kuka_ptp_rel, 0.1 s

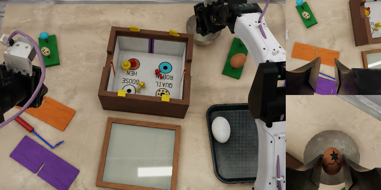R joints 7 140 122 -32 -15 -18, 597 -210 63, 59 32 -75, 48 -87 1, 42. L joints -2 62 54 -33 10 9, 309 270 202, 74 -20 -64, -27 -96 -1, 30. Camera 0 2 855, 40 0 -92, -1 -100 0

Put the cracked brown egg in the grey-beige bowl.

R: PTP_REL {A1 -0.01, A2 0.06, A3 0.05, A4 0.01, A5 -0.01, A6 -0.01}
R: GRIP(31.8)
L: GRIP(29.8)
